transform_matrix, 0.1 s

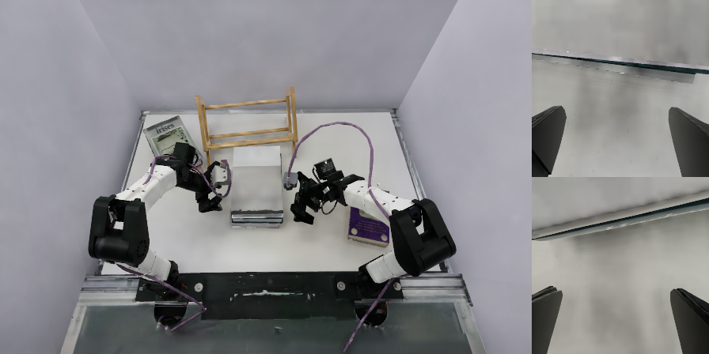R 254 -100 73, 14 68 -72, 98 -21 -1, 85. L 282 164 95, 9 -71 -70, -99 -12 0, 85. Camera -171 8 956, 52 0 -85, -1 -100 0
right matrix: 0.160 0.977 0.139 0.254 0.702 -0.212 0.679 -0.100 0.693 -0.011 -0.720 0.073; gripper: 0.085
left matrix: 0.079 -0.993 0.086 0.282 -0.691 -0.117 -0.713 0.164 0.718 -0.003 -0.696 0.095; gripper: 0.085

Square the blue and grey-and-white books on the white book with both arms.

right matrix: 0.220 0.841 0.494 0.223 0.478 -0.535 0.697 -0.094 0.851 0.083 -0.519 0.127; gripper: 0.086
left matrix: 0.235 -0.892 0.387 0.248 -0.530 -0.451 -0.718 0.179 0.815 -0.037 -0.579 0.127; gripper: 0.086
